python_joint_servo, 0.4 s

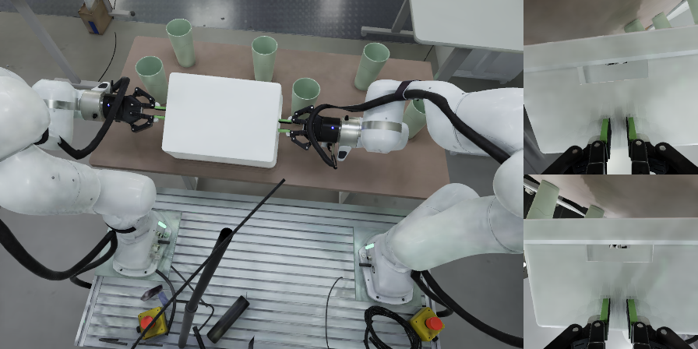R joints 45 -20 -13 -165 117 121 4, 285 -22 157, 9 99 -13, -91 3 -42, 19. L joints -1 -20 40 -160 -51 87 -7, 287 338 162, 7 -99 -13, 90 1 43, 18. Camera -270 2 974, 43 3 -90, 10 -100 2
right.servo_j([0.792, -0.343, -0.231, -2.873, 2.049, 2.108, 0.069])
right.gripper.move(0.019)
left.servo_j([-0.018, -0.342, 0.701, -2.799, -0.895, 1.523, -0.122])
left.gripper.move(0.018)

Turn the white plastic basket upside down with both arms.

right.servo_j([0.812, -0.201, -0.264, -2.809, 2.005, 2.012, 0.339])
right.gripper.move(0.018)
left.servo_j([-0.066, -0.178, 0.668, -2.759, -0.947, 1.487, -0.310])
